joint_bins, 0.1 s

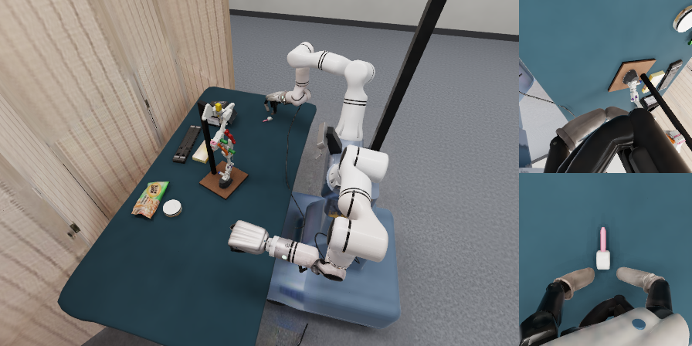R joints 67 -78 -31 -92 16 60 5, 382 -483 49, 12 11 -99, 72 -70 1, 25, tips 14 95 119, 4 120 150, -8 77 94, -25 82 78, -43 76 77. L joints -7 -50 4 -108 -88 -87 -173, 296 374 228, 31 -62 -73, 91 -3 41, 0, tips 14 98 105, 43 104 136, 34 76 79, 51 74 70, 61 81 51. Camera 133 785 1053, 15 -63 -76, -97 -24 0

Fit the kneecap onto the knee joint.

128 128 128 128 128 128 128 84 128 128 128 128 128 128 128 128 128 128 128 128 128 128 128 128 128 128 128 128 128 128 0 128 128 128 128 128 128 128 128 128 128 128 128 128 128 128
